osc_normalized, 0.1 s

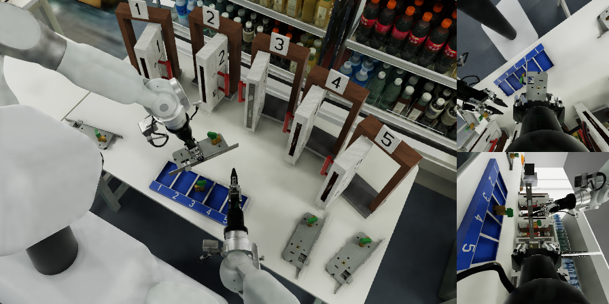R 456 -90 139, 85 52 0, 0 0 100, 32. L 471 48 130, 16 -19 -97, 57 82 -7, 68. Camera -13 -343 1179, 44 25 -86, 50 -87 0

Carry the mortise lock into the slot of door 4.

[0.000, 0.000, 0.000, 0.000, 0.000, 0.000, 0.28, -0.001, -0.031, -0.001, 0.026, 0.011, 0.019, 0.41]
